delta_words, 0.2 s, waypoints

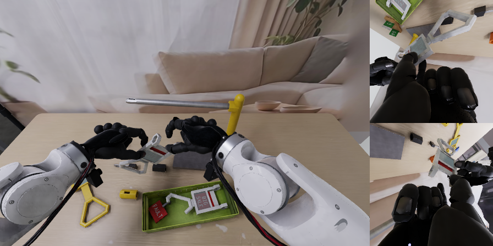R -43 356 279, -92 40 -2, 3 1 -100, 25, tips -12 -134 200, 8 -165 202, -4 -123 119, -5 -129 104, 21 -117 96. L -112 385 280, 87 50 1, -2 1 100, 9, tips -7 146 201, 10 157 184, -4 127 108, 4 136 94, 15 128 80. Camera 622, -1 72 70, 100 1 0

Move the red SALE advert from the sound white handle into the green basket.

R left 19 down 18 ccw 1 close 1t500501500i500500500 L right 0 tipaway 0 close 9t500500500i500500500
